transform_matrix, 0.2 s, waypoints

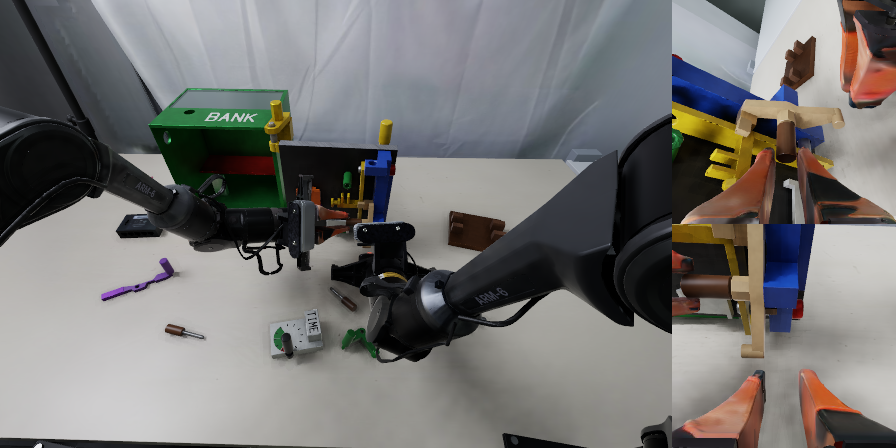R 332 -90 56, 85 -3 -53, -4 -100 0, 24. L 383 -23 98, 34 -90 -27, -55 4 -83, 13. Camera -14 -12 481, 72 0 -70, 0 -100 0
right matrix: 0.527 -0.037 0.849 0.332 -0.017 -0.999 -0.033 -0.090 0.849 0.003 -0.528 0.056; gripper: 0.024
left matrix: -0.760 -0.555 0.338 0.383 -0.430 0.039 -0.902 -0.023 0.487 -0.831 -0.268 0.098; gripper: 0.013

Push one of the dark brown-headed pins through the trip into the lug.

right matrix: 0.518 -0.045 0.854 0.322 -0.024 -0.999 -0.039 -0.099 0.855 -0.001 -0.519 0.058
left matrix: -0.767 -0.548 0.334 0.383 -0.419 0.033 -0.907 -0.024 0.487 -0.836 -0.255 0.101; gripper: 0.000
